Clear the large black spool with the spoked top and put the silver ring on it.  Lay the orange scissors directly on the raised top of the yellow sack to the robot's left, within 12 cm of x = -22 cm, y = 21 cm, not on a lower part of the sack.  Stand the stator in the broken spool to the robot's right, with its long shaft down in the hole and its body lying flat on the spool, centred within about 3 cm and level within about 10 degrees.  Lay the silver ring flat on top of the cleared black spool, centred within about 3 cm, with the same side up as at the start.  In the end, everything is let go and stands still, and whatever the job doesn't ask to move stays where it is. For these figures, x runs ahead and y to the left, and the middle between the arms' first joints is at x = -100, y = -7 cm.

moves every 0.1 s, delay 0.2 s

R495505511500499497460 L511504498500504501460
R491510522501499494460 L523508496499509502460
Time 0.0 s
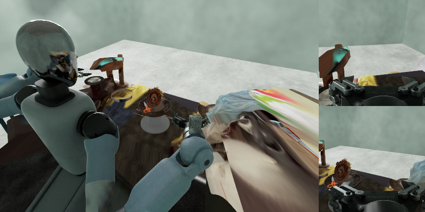C535 R533624410508526596600498492104e461641288 L382627529566528569573499431104e271634418

R485513530501498492460e499492497 L529511495498511503460e494472525
R483514532501497492460e501488496 L528512496499511504467e494468527
R483517531500497493469 L528514495498511504479
R483516531500497493481 L528513496498510504489
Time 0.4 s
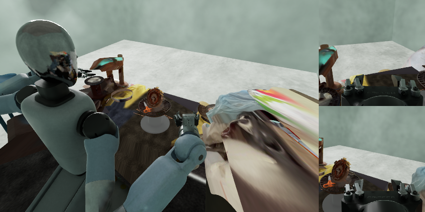C535 R530627419510524597599488493057e461641288 L392629527574530560563500423058e270629425

R483514532501497492494 L529512496499511504500
R483513532501497492500 L529512496499511503500
R483513532501497493500 L528512497498511503500e506482535
R483513532501497493500 L529513496498511504500e508482536
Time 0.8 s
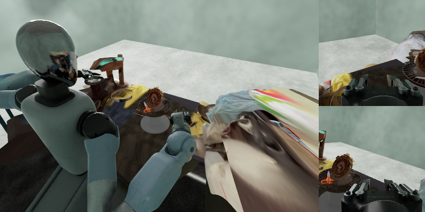C535 R525634431510522597597477496032e464640289 L404634524581535547550502413042e270621438

R483514531501497493500 L528512497499511504500
R483513531501497492500 L529511496499511503500
R483513531501497492500 L529511497499511503500
R483513531502497493500 L529512496499511503500
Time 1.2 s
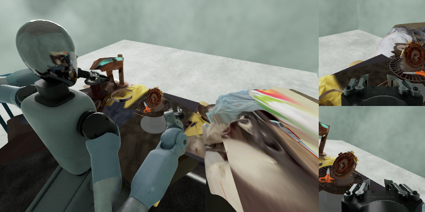C535 R520639444509520598594466498032e472640291 L417638522586540532534502406042e274615453

R483514531501497493500 L528512497499510503500
R482514531501497493500 L529513497498511504500
R481513530501497492500 L529513497498511504500
R479514528501499493500 L528512498499510504500
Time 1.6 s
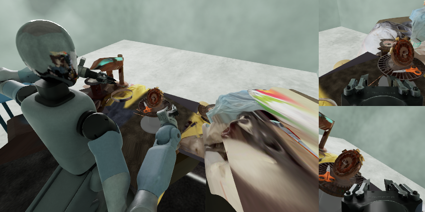C535 R515645457509518598589455500032e484638295 L429643519588544517518502402042e281612468

R477513527501501493500 L529512497499511503500
R475513526501501494500 L529512497499511503500
R472512524501502494500 L515509501499505502500
R470512522500504494500 L504503503
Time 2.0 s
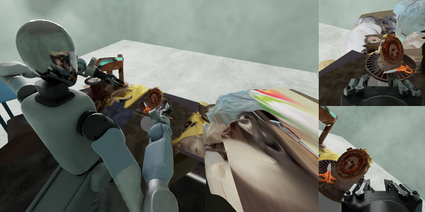C535 R508650468512515598584445498032e499633304 L441647516587549501501501400042e291609481

R467511521500504494500 L499501503
R468512521500504493500 L499501502
R470509524502506494500e483598529
R467504526503504496500e480592534
